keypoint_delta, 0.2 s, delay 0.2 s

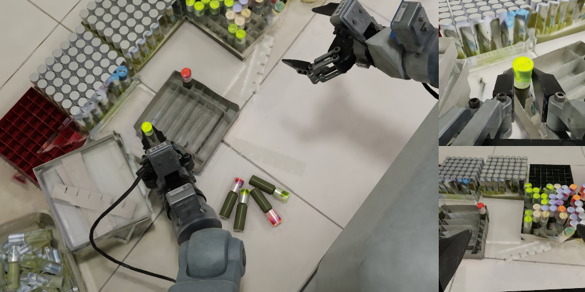R 126 876 423, -69 59 41, 50 -1 86, 101. L -128 1033 309, -40 42 81, 89 -2 45, 17. Camera 1108, 0 96 26, 100 0 0

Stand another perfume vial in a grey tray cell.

L501502499486500492516499507
